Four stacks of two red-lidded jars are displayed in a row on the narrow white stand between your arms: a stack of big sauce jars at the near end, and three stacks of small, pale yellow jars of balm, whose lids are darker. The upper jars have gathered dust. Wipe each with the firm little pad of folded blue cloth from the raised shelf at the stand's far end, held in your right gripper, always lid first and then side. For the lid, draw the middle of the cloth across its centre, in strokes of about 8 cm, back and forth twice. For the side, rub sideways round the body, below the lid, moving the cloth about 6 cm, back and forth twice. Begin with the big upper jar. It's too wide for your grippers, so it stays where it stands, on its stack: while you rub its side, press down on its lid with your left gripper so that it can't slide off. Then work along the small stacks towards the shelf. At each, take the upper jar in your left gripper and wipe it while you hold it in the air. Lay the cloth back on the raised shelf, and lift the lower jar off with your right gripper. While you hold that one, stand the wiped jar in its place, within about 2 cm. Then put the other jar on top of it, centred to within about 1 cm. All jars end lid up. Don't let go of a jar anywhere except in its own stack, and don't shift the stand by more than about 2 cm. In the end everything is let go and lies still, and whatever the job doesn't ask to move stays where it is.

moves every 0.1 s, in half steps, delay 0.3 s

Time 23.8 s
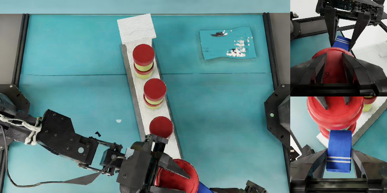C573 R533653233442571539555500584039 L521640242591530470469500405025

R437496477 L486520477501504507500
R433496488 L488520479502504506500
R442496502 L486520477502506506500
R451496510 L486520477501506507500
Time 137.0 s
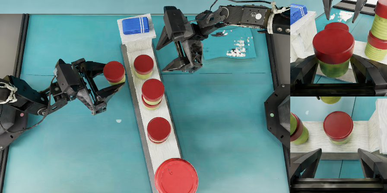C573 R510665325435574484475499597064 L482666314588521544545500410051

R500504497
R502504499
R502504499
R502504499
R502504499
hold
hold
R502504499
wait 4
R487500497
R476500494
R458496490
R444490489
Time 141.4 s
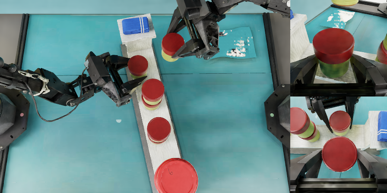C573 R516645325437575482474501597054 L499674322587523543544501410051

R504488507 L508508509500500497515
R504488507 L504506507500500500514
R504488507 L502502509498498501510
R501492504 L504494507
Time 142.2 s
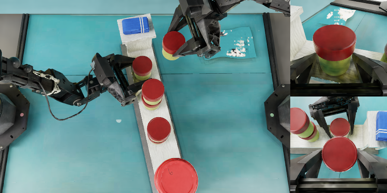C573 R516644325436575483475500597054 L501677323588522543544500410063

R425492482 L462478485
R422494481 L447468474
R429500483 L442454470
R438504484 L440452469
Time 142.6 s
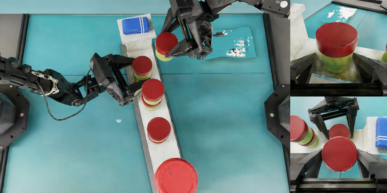C573 R509644324436575483475500597054 L497677322587523543545500411063

R453512490 L447444474
R469518494 L457440479
R479512497 L470454486
R485508497 L475462489
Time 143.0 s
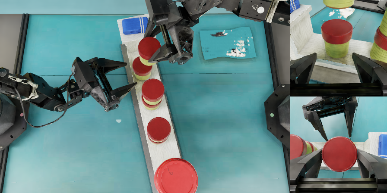C573 R499646321436575483475500597054 L487670317587522543544500410063

R489508496 L480466491
R492510494 L482466491
R492510494 L485472492
R494512492 L488476492
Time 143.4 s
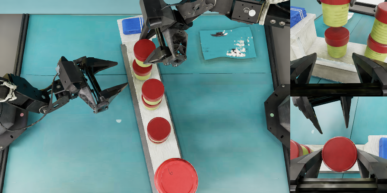C573 R498648322436575484475500597054 L483663314587522543544500410063

R495510491 L492484494
R495506491 L493486495
R495506491 L493484495
R495504494 L493482495
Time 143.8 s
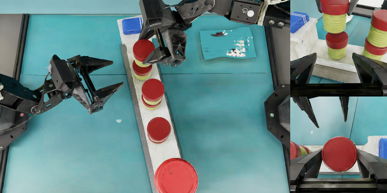C573 R497649322435575484475499597054 L480659313587522543544500410063

R494504492 L492482494
R495504491 L493486495
R495504494 L497492497
R495504494 L499496498
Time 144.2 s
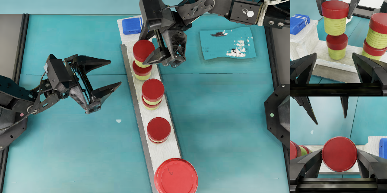C573 R497649322435575484475499597054 L479657313587521543545500410063

R495504494
R495504494 L500496497
R495504494 L500496497
R495504494 L500496497
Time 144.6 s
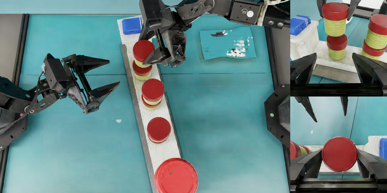C573 R497650322435575484475499597054 L479657313587522543545500410063

R495504494
R495504494 L502496499
R495504494
R495504494
R495502494 L502498496
R495502494 L502498499
R495502494
R495502494
R496500495
R496500495
R497500497
R497500497
R497500497
R497500497
R497500497
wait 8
R497508497
R496518493
R498526491
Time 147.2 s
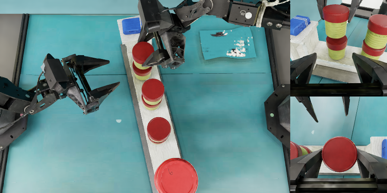C573 R497650321436575483475500597054 L479657312588521543544500410063

R501532494
R503524497499500498514
R504514499502500499511
R504510499500500497508
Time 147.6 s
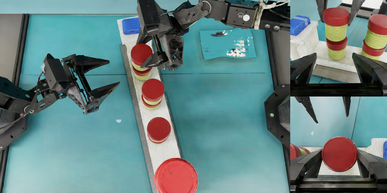C573 R496652320435574484474499597054 L479657312588521543544500410063

R504508499
R512498498
R518488500
R531466506
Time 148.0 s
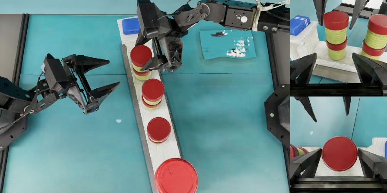C573 R496653320435574484474499597064 L479657312588521543544500410063

R542446510
R554442518
R562448521
R559470521
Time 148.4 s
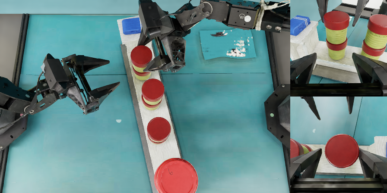C573 R499649320436575483473499596064 L479657312588521543544500410063

R551486518
R541500512
R536502509
R529500507
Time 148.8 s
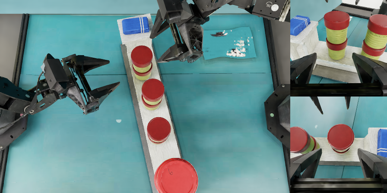C573 R508643323435575483474499596064 L479657312588521543544500410063

R522502508
R521502506
R522504505
R524504506
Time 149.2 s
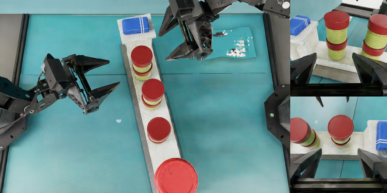C573 R512643324436575483474499596064 L479657312588521543544500410063

R525504508
R519504507
R514504504
R508502504
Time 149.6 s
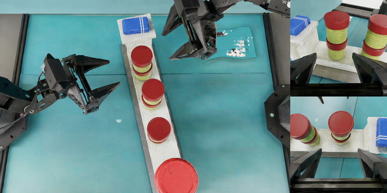C573 R514643324435575484474498596064 L479657312588521543544500410063

R508502504
R508502504
R508502504
R507502505
R507502505
R506504501
R506504501
R504502502
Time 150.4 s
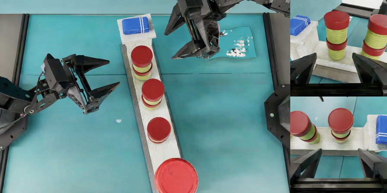C573 R515643324436575484474499597064 L479657312588521543544500410063

R504502502
R504502502
R504502502
R504502502
R504502502
R504502502
R504502502
R504502502
R504502502
R504502502
R504502502
R504502502
R504502502
R503502503
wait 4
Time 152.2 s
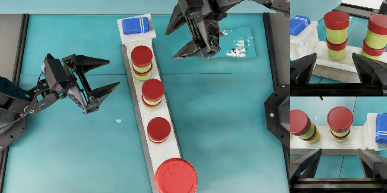C573 R516643325436575484474499597064 L479657312588521543544500410063

done
